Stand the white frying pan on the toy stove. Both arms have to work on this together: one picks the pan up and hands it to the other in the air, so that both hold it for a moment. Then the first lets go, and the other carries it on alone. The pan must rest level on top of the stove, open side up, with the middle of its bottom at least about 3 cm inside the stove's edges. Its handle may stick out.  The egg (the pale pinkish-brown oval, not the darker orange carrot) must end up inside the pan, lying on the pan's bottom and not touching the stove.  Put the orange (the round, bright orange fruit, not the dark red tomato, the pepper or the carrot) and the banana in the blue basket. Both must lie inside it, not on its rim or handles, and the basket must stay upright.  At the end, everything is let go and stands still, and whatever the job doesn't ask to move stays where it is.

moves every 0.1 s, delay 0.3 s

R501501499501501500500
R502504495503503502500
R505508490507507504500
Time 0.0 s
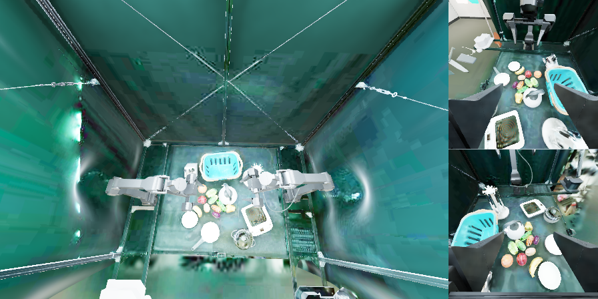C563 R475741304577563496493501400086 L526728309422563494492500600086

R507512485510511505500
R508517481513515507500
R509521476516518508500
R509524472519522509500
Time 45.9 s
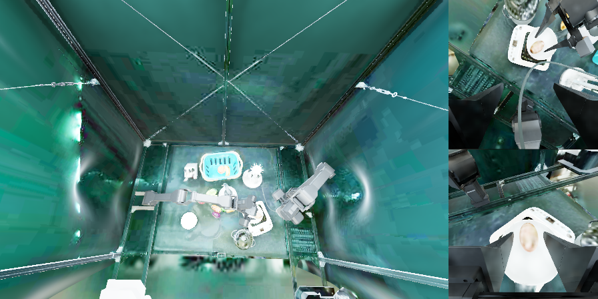C563 R554789286575562477465508407065 L584764292483598493442496581086

R474480503
R492493501
hold
hold
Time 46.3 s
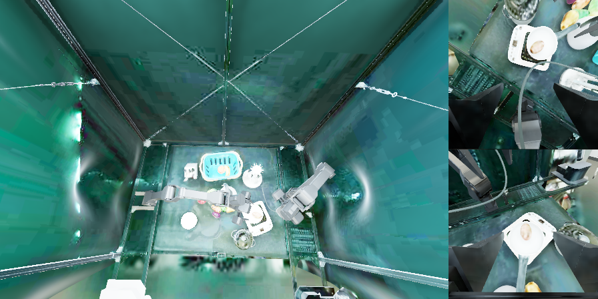C563 R543775288575562478465509407086 L584764292483598493442496581086

hold
hold
hold
hold
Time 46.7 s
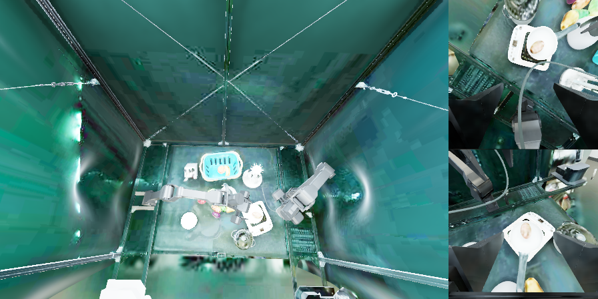C563 R542774288575562478465509407086 L584764292483598493442496581086

hold
hold
hold
hold
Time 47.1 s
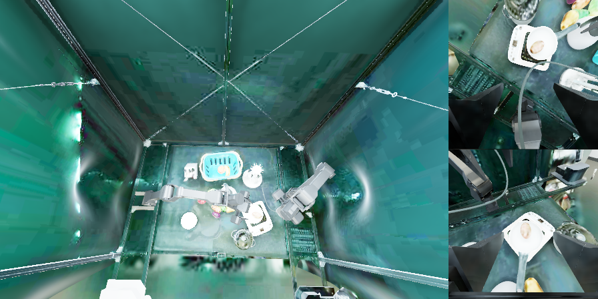C563 R542774288575562478465509407086 L584764292483598493442496581086

hold
hold
hold
hold
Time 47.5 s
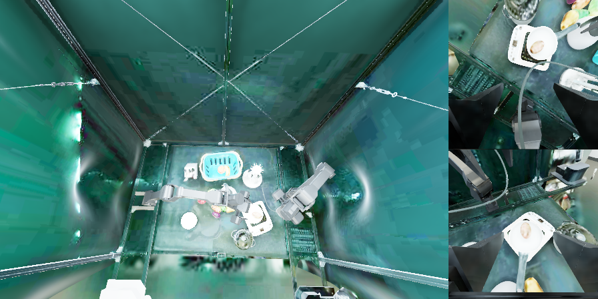C563 R542774288575562478465509407086 L584764292483598493442496581086

done
